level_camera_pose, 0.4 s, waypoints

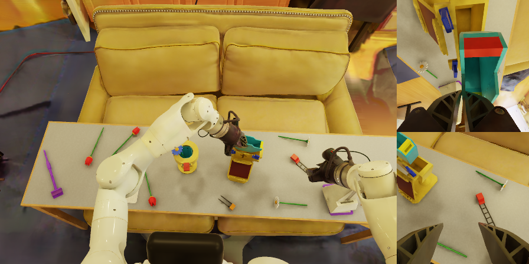R 408 982 358, -19 87 46, 93 0 37, 43. L 178 1006 471, 66 75 -5, 26 -16 95, 3. Camera 1450, -1 89 46, 100 1 0
R602745340481587546593500537043 L544752368566575495526484595003

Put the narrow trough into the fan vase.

R602745340481587546593500537044 L545754369564576488526493596000
